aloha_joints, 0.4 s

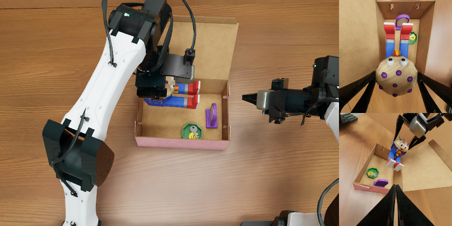R joints -11 89 60 -46 -64 -108, 322 -162 197, 30 86 -42, 85 -4 52, 0. L joints -23 121 123 -88 10 71, 368 55 198, 0 -19 -98, -100 8 -2, 77. Camera 23 42 902, 35 -1 -94, -3 -100 0
[-0.408, 2.112, 2.142, -1.529, 0.177, 1.234, 0.87, -0.188, 1.560, 1.046, -0.797, -1.120, -1.888, 0.00]

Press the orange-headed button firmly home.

[-0.408, 2.112, 2.142, -1.529, 0.176, 1.233, 0.41, -0.062, 1.502, 0.957, -0.503, -1.114, -1.970, 0.00]
